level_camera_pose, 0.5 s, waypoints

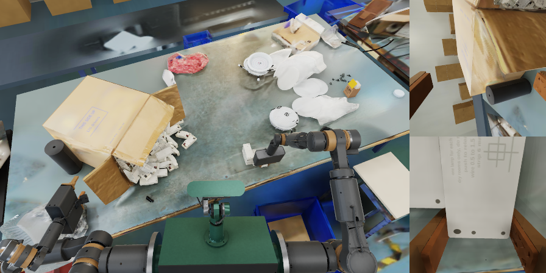R 293 1193 628, -1 100 8, 98 0 19, 36. L -484 848 364, -1 35 94, -1 94 -35, 72. Camera 1216, -2 82 57, 100 2 0
R573798407499600508598500519036 L379712341499535594499594465072

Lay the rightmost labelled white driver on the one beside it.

R567787409499600508598500520025
